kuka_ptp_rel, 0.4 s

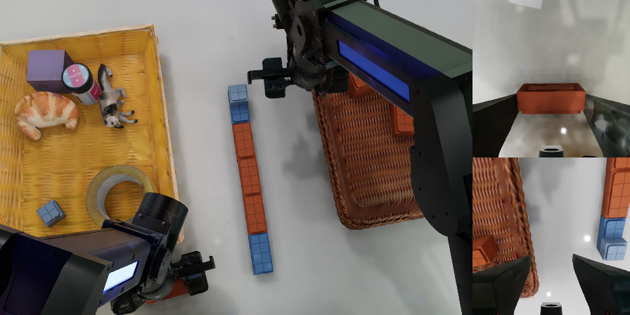R joints 5 146 105 -43 2 17, 478 -195 91, 9 -2 -100, 17 99 -1, 47. L joints -35 138 59 -18 5 -33, 229 87 23, -18 0 -98, -2 100 0, 63. Camera 210 -22 802, 25 -6 -97, -24 -97 0

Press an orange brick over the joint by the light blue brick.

R: PTP_REL {A1 -6.55, A2 -3.15, A3 -6.35, A4 1.44, A5 -0.99, A6 -4.67}
R: GRIP(46.6)
L: GRIP(22.2)
